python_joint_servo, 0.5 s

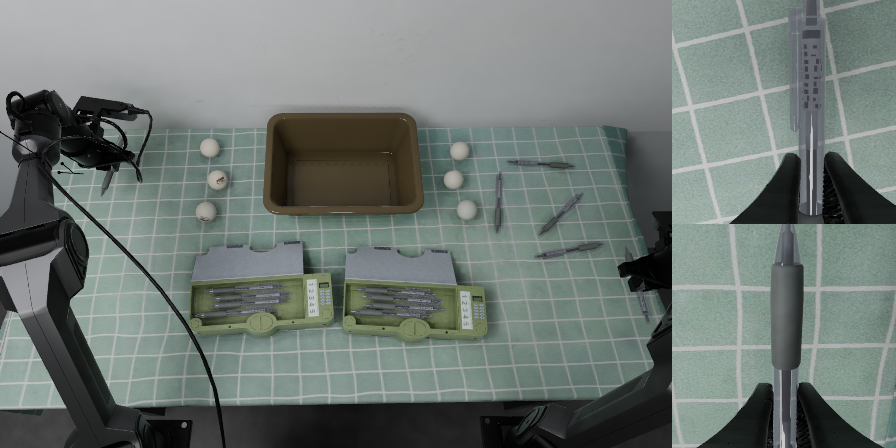R joints -44 109 -70 2 57 -43, 256 -535 75, -2 2 -100, 0 -100 -2, 10. L joints 19 139 -121 -8 66 29, 511 429 76, 25 -2 -97, -17 -99 -2, 10. Camera 4 12 871, 42 -2 -91, -2 -100 1
right.servo_j([-0.769, 1.896, -1.227, 0.037, 0.997, -0.749])
right.gripper.move(0.010)
left.servo_j([0.338, 2.429, -2.111, -0.147, 1.155, 0.513])
left.gripper.move(0.010)

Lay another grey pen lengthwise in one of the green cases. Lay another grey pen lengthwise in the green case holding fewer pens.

right.servo_j([-0.770, 1.892, -1.235, 0.037, 1.002, -0.749])
right.gripper.move(0.001)
left.servo_j([0.338, 2.419, -2.111, -0.147, 1.164, 0.513])
left.gripper.move(0.001)
